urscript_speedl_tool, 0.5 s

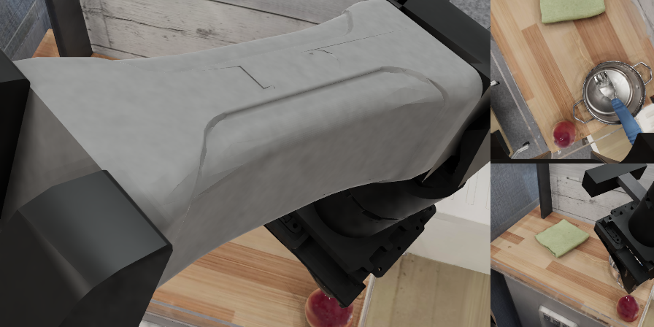R 80 522 231, -23 94 24, 68 -2 73, 46. Camera 606, 0 85 53, 100 0 0

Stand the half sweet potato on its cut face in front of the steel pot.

speedl(in_tool([0.003, 0.000, -0.011, 0.00, 0.00, 0.01]), a=5)
rq_move(93)
